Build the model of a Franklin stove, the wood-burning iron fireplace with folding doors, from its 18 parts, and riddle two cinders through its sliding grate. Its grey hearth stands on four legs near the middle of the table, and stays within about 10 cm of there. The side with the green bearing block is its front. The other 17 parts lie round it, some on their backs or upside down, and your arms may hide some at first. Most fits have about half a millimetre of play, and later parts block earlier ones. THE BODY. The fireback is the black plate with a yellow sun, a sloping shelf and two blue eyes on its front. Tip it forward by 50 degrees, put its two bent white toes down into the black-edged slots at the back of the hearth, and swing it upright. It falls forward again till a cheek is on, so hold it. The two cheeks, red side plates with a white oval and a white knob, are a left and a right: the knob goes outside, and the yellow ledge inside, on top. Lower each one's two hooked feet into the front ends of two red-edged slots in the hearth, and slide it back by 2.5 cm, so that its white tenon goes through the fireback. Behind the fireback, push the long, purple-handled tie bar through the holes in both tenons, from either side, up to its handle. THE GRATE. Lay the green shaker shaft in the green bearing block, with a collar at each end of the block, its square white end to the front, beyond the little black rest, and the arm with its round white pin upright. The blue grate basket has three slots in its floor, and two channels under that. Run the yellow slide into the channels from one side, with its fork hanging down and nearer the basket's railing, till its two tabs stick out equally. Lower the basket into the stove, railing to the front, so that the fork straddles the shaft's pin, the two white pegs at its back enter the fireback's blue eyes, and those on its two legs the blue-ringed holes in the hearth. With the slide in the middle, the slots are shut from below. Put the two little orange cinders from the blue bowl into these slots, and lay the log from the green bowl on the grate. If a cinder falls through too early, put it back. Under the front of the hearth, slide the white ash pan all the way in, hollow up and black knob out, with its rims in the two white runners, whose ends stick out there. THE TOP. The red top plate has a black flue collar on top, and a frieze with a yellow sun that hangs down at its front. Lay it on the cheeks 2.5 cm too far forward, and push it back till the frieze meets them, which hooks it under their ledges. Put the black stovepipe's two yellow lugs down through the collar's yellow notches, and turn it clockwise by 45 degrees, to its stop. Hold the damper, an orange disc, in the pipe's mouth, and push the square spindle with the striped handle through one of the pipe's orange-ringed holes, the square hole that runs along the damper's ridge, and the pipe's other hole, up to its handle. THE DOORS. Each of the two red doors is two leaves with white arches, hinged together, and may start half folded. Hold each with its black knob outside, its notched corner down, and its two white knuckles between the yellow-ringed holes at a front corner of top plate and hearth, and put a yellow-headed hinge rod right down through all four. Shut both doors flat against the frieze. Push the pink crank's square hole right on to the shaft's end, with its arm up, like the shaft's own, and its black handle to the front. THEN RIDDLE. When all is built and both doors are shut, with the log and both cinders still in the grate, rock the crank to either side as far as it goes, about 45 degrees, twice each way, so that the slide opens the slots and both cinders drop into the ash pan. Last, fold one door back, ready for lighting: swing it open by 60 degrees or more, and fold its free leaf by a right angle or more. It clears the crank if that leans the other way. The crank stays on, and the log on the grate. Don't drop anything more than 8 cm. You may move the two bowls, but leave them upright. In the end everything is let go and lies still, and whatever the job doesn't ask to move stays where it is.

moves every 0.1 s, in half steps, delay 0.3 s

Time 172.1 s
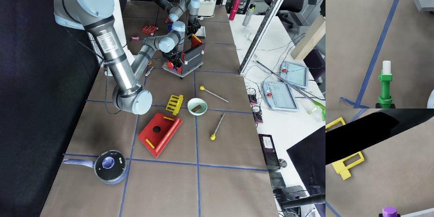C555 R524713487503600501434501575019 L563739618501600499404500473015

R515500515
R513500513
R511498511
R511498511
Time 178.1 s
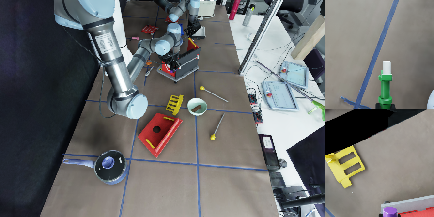C555 R518713481504600502434502575019 L563739618501600499404500473015

R459500465
R459500465
R459500465
R459500467
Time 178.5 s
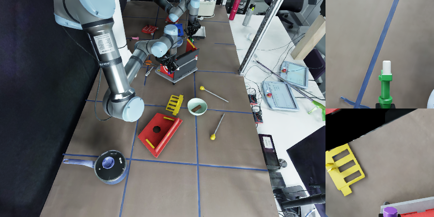C555 R513713477504600502434502575019 L563739618501600499404500473015

R459500467
R459500467
R459500467
R459500465
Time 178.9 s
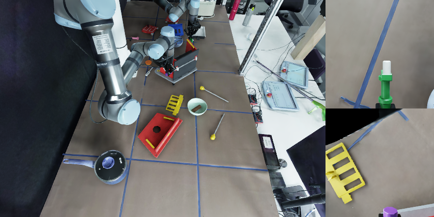C555 R508712473505600502434502575019 L563739618501600499404500473015

R459502465
R459502465
R459502465
R459502465
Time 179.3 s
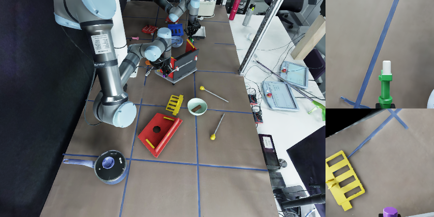C555 R504712469505600502434502575019 L563739618501600499404500473015

R468502473
R470500474
R472500476
R474500478
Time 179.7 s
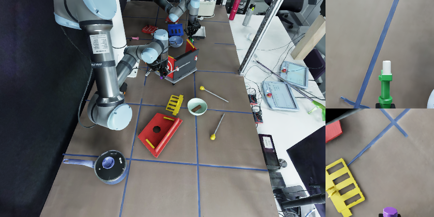C555 R500712465505600502434502575019 L563739618501600499404500473015

R476502480
R478502482
R479502484
R479502484
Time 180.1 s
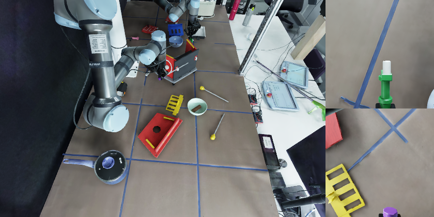C555 R497712463505600502434502575019 L563739618501600499404500473015

R479502484
R481502484
R481502484
R481502484
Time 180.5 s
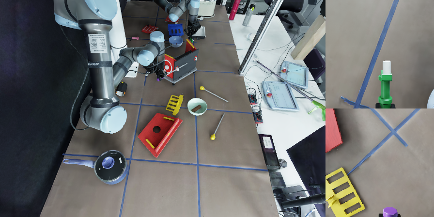C555 R495712461505600502434502575019 L563739618501600499404500473015

R481502484
R483502485
R485502487
R485502487
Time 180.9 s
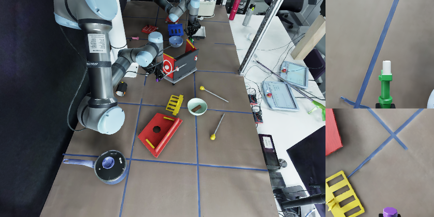C555 R493712460505600502434501575019 L563739618501600499404500473015

R485502487
R487500487
R487500489
R487500489
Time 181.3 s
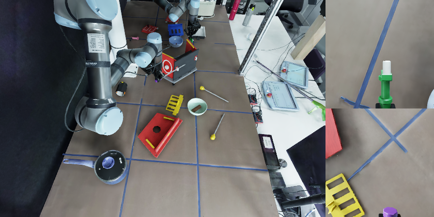C555 R491712458505600502434501575019 L563739618501600499404500473015

R489502491
R489502491
R491502493
R491502493
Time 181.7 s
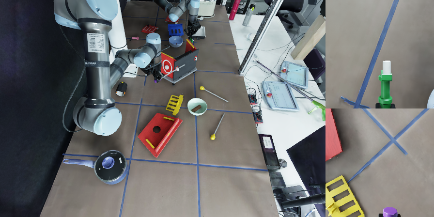C555 R490712457505600502434501575019 L563739618501600499404500473015

R491502493
R489500491
R489500491
R489500491
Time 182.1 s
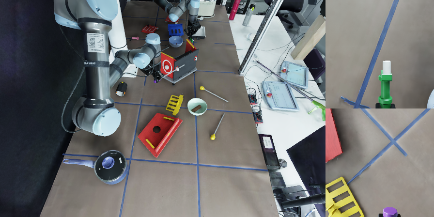C555 R489712457505600502434501575019 L563739618501600499404500473015

R489502491
R489502491
R489502491
R491502493
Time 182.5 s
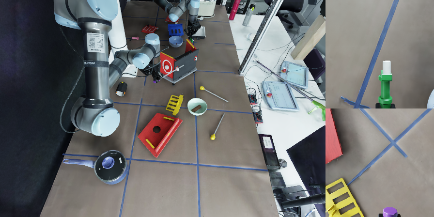C555 R489712456505600502434501575019 L563739618501600499404500473015

R494502495
R496500496
R496500496
R496500496
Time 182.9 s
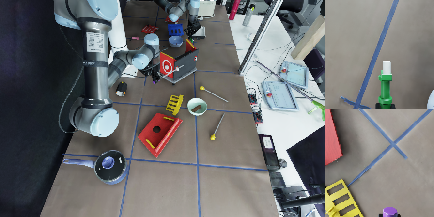C555 R488712455505600502434501575019 L563739618501600499404500473015

R496500496
R496502498
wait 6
R498498498
R494498495
R489500491
R487498491
R485500489
R485500489
R483500489
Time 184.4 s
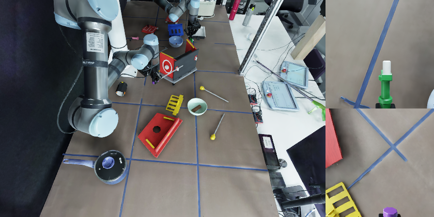C555 R487713454504600502434502575019 L563739618501600499404500473015

R483498489502502500490
R483498489
R485498489
R485498489
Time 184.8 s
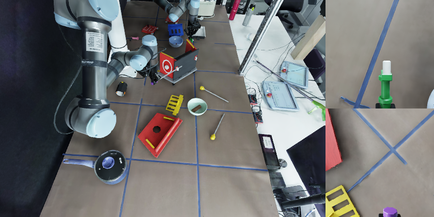C555 R485713453504600502434502575019 L563739618501600499404500473015

R485498489
R485498489
R485500489
R485500489
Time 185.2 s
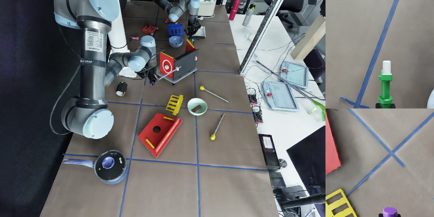C555 R482713451504600502434501575019 L563739618501600499404500473015

R485500489
R485498489
R485498489
R485498489
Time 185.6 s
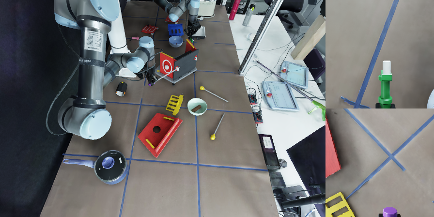C555 R481713450504600502434501575019 L563739618501600499404500473015

R485498491
R485498491
R485498491
R483500489
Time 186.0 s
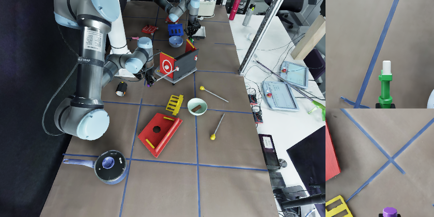C555 R479713448504600502434501575019 L563739618501600499404500473015

R483500489
R483500489
R485498489
R485498489
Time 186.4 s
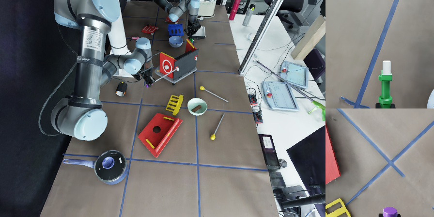C555 R477713447504600502434501576019 L563739618501600499404500473015

R485498489502500498490
R485498489
R485498489
R485498491
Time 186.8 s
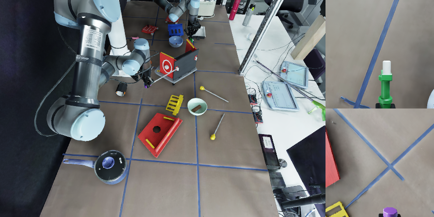C555 R474713446504600502434501575019 L563739618501600499404500473015

R485500491
R485500491
R483500489
R483498489
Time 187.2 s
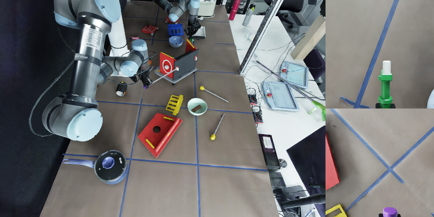C555 R473713444505600503434501576019 L563739618501600499404500473015

R485498489
R485498489
R487498491
R489498493
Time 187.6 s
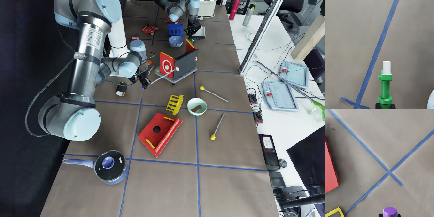C555 R470713443505600503434501575019 L563739618501600499404500473015

R494498497
hold
hold
R504498504
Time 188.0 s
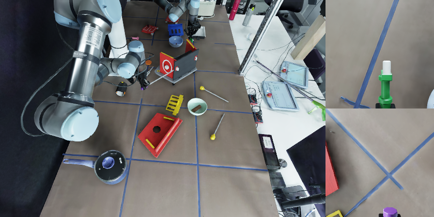C555 R469713442505600503434501575019 L563739618501600499404500473015

R508498505
R511500507
R513500509
R515500509
R515502509
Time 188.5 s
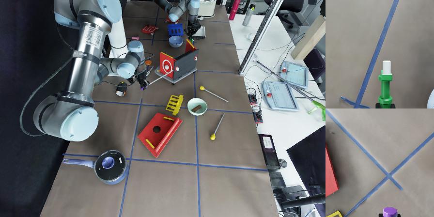C555 R468713442505600503434501575019 L563739618501600499404500473015

R515500509
R515500509
R515500509
R517500513
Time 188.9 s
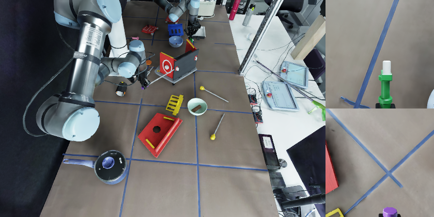C555 R470713443505600503434501575019 L563739618501600499404500473015

R517500513
R517500513
R517500513
R517500513
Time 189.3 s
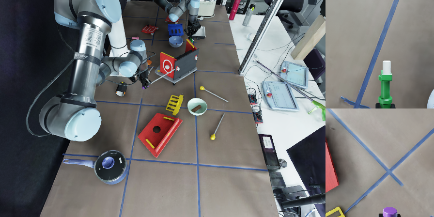C555 R471713444505600503435501576019 L563739618501600499404500473015

R513500509
R513500509
R513500509
R513498509
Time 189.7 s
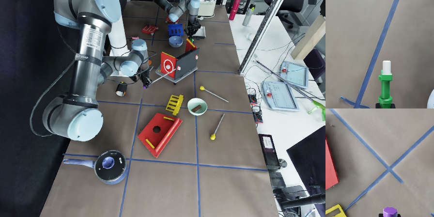C555 R473713445505600503435501576019 L563739618501600499404500473015

R513498509
R511498507
R511500507
R511500507
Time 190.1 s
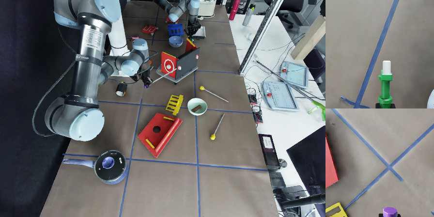C555 R474713446505600503435501576019 L563739618501600499404500473015

R511500507
R511500507
R511500507
R511500507
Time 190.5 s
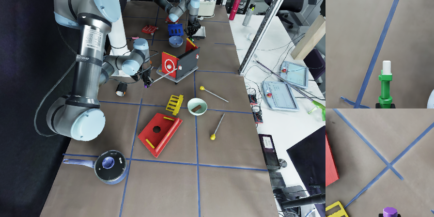C555 R474713446505600503435501576019 L563739618501600499404500473015

R511498507
R511498507
R511498507
R509500507
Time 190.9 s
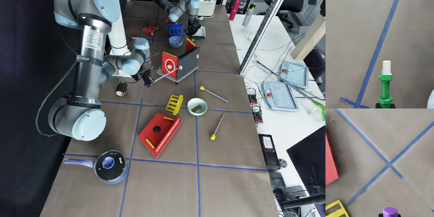C555 R475713447505600503435501576019 L563739618501600499404500473015

R506500505
R506500503
R504500504
R504500502
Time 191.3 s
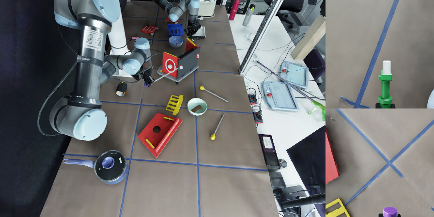C555 R476713448505600503435501576019 L563739618501600499404500473015

R504500502
R504500502
R504500502
R504500502
R504498502
R504498502
R504498502
R504498502
R504498502
R500500500
R496500496
R491500493
R489500489
R493498485
R501498482
R505498484500498502490
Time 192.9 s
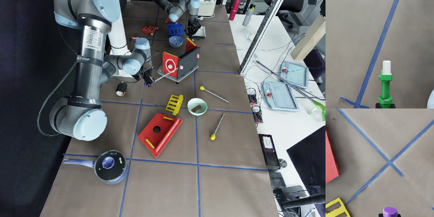C555 R476713448505600503434501575019 L563739618501600499404500473015

R509498483
R511498483
R511500483498496502490
R511500483
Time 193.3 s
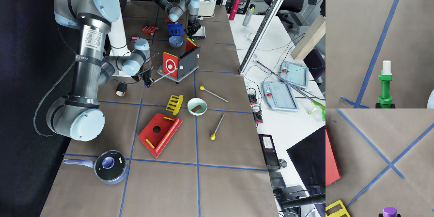C555 R476713446505600503434501575019 L563739618501600499404500473015

R511502483
R509502487
R507502489
R507500489
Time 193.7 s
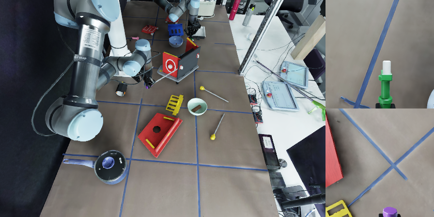C555 R477713444504600503433501574019 L563739618501600499404500473015

R507500491500498500490
R507500491
R507500489
R505502490
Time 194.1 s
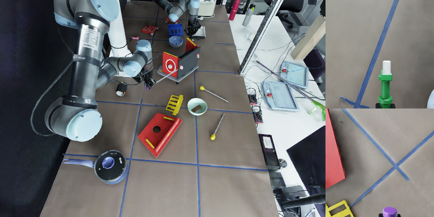C555 R478713443504600503433501574019 L563739618501600499404500473015

R505502490
R505502490498498500490
R505502492
R505500492
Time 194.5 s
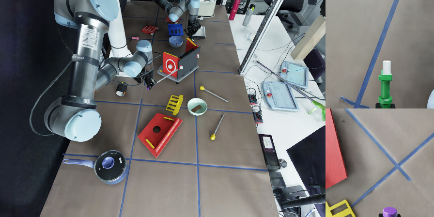C555 R478713442504600503432501573019 L563739618501600499404500473015

R505500492
R505500494
R505500492
R505500492500498502490
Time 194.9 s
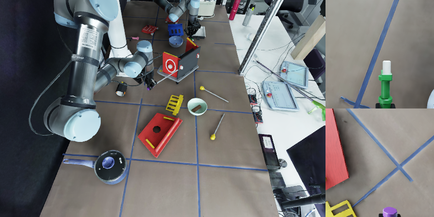C555 R479713441504600502431501573019 L563739618501600499404500473015

R505502494
R503502494
R504502496
hold
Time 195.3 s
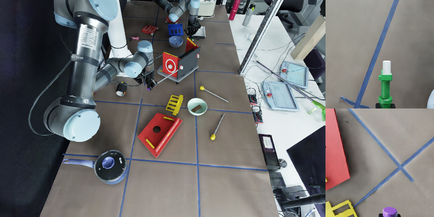C555 R479712440504600502431501572019 L563739618501600499404500473015

hold
hold
hold
hold
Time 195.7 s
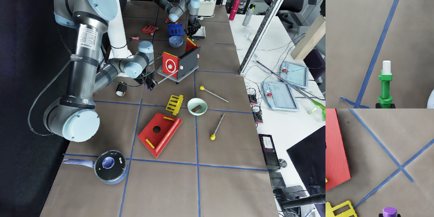C555 R480713440503600502431500572019 L563739618501600499404500473015

hold
hold
R502500502502498498490
R504500502502494496490
R504500502502494496490
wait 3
R502500502
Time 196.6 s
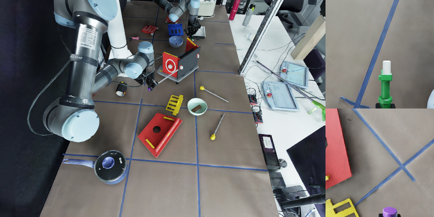C555 R480713440504600503430501571019 L563739618501600499404500473015

R504500504
R507500507
R509500509
R511500511
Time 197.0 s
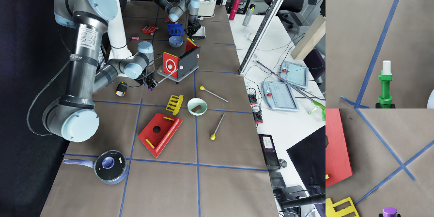C555 R481713440505600503429501570019 L563739618501600499404500473015

R513500511
R513498511
R513498511
R513498511
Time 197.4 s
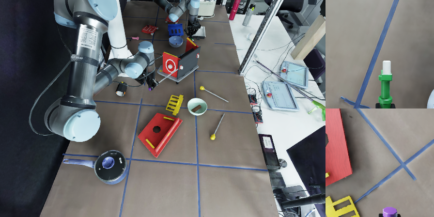C555 R481713441505600503428501570019 L563739618501600499404500473015

R515498513
R513498515
R513498515
R513496515
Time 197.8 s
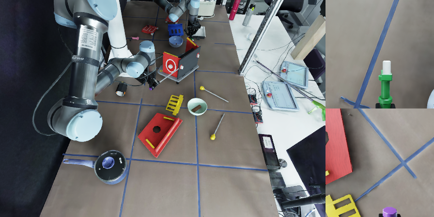C555 R482713442505600503429501570019 L563739618501600499404500473015

R513496515
R511496513
R511496511
R511498511
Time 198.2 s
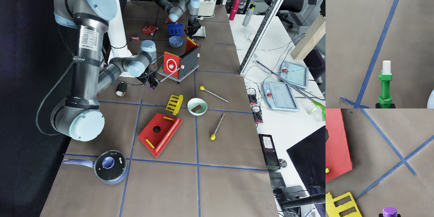C555 R484713443505600503429501570019 L563739618501600499404500473015

R511498509
R509498509
R509496509
R509496509
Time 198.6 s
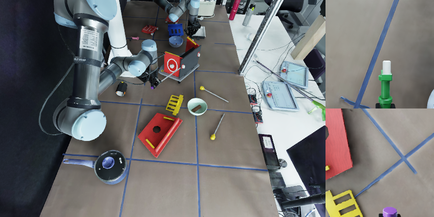C555 R485713444505600503429501570019 L563739618501600499404500473015

R509496509
R509496509
R509496509
R509498509
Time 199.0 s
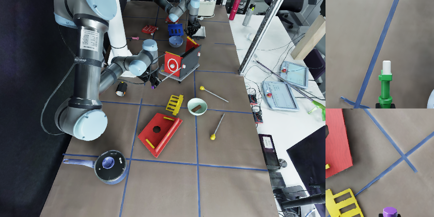C555 R486713445505600503429501570019 L563739618501600499404500473015

R507498509
R507498509
R507496509
R509496509
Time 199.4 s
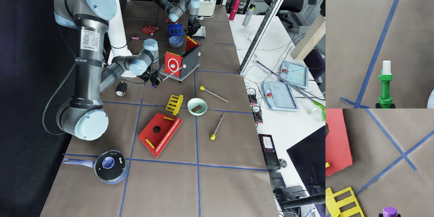C555 R487713446505600503429501570019 L563739618501600499404500473015

R507496507
R507496507
R504498506
R504498506
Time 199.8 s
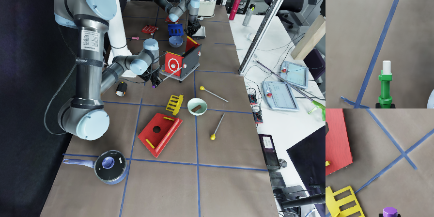C555 R487713446505600503429501570019 L563739618501600499404500473015

R502498504
R502496504
R502496504
R502496504
R502496504
R502496504
R502496504
R502496504
R502496504
R502496504
R500496498
R498496494
R499496488
R501496482
R508496477500498500490
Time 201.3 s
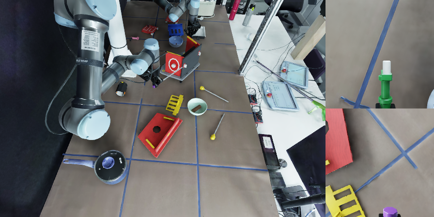C555 R488713447505600503429501570019 L563739618501600499404500473015

R516496475500496500490
R520496474500494500490
R524498474500494502490
R522498474500494502490
